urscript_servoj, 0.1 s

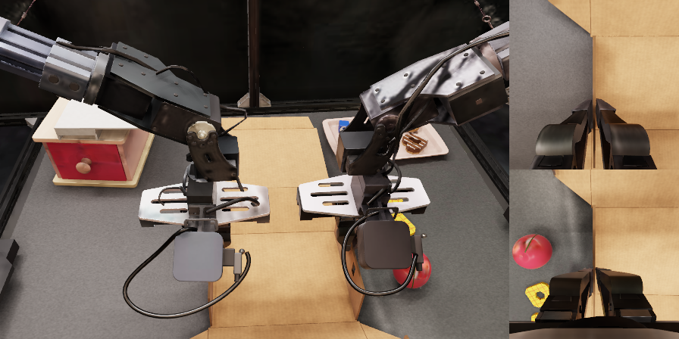R joints -2 11 21 -1 58 -90, 17 -101 69, 0 -2 -100, 3 100 -2, 3. L joints 2 12 17 1 62 94, 22 88 70, 0 2 -100, -3 -100 -2, 2. Camera -314 55 530, 73 -6 -69, -8 -100 0
servoj([-0.0335, 0.1879, 0.3729, -0.0091, 1.0152, -1.5781]) # right
rq_move(245) # right
servoj([0.0285, 0.2118, 0.2951, 0.0262, 1.0867, 1.6329]) # left
rq_move(245) # left

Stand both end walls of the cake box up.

servoj([-0.0206, 0.1668, 0.4001, -0.0072, 1.0006, -1.5648]) # right
rq_move(255) # right
servoj([0.0144, 0.2163, 0.2886, 0.0296, 1.0844, 1.6206]) # left
rq_move(255) # left
